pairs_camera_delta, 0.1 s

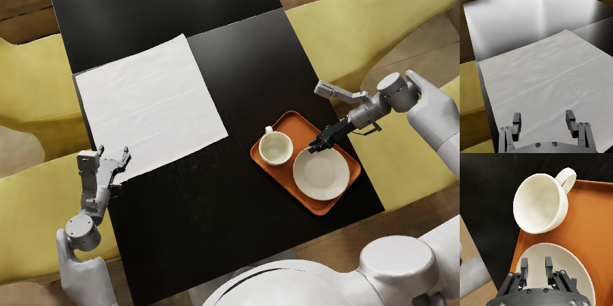R 244 -20 941, -64 48 59, 29 -56 77, 24. L -332 -5 924, 3 -77 64, 100 6 2, 62. Camera 1009, 0 -28 -96

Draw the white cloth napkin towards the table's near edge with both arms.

R: position x=-32 y=-5 z=-6 rotation rx=+3.9 ry=-2.7 rz=-4.8 grip=+7 | L: position x=-3 y=+11 z=+5 rotation rx=-2.0 ry=+0.1 rz=+2.0 grip=-6
